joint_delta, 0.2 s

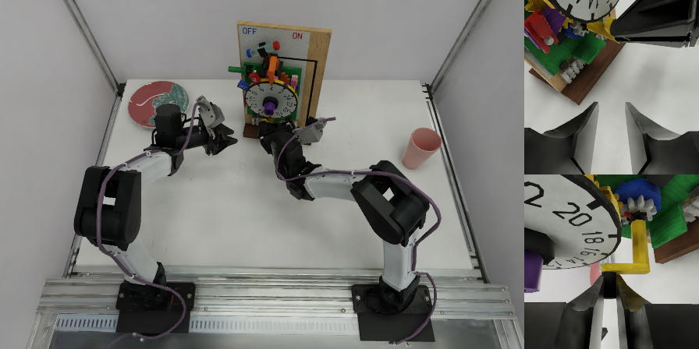R joints 44 112 63 38 36 71, 437 24 175, 98 14 -17, -9 -44 -89, 14. L joints -8 99 54 24 53 24, 417 123 157, 43 -88 -22, -90 -41 -13, 30. Camera -169 18 962, 49 2 -87, 1 -100 -1

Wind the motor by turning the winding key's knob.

R508540501481494494486 L500500500500500500501
